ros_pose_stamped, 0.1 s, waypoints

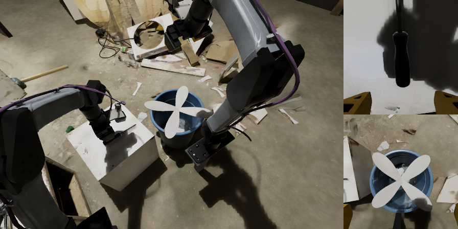R 280 -328 367, 46 0 -89, -2 -100 -1, 93. L 296 53 88, -1 0 -100, -100 0 1, 55. Camera -124 1 697, 45 -31 -84, -57 -82 -1
right_pose: {position: {x: 0.2797, y: -0.3276, z: 0.3667}, orientation: {x: -0.972, y: 0.009, z: -0.236, w: 0.002}}
right_gripper: {position: 0.0930}
left_pose: {position: {x: 0.2957, y: 0.0532, z: 0.0879}, orientation: {x: 0.706, y: -0.708, z: -0.005, w: 0.002}}
left_gripper: {position: 0.0548}

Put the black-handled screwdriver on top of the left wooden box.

left_pose: {position: {x: 0.2938, y: 0.0610, z: 0.0635}, orientation: {x: 0.709, y: -0.705, z: -0.005, w: 0.002}}
left_gripper: {position: 0.0537}
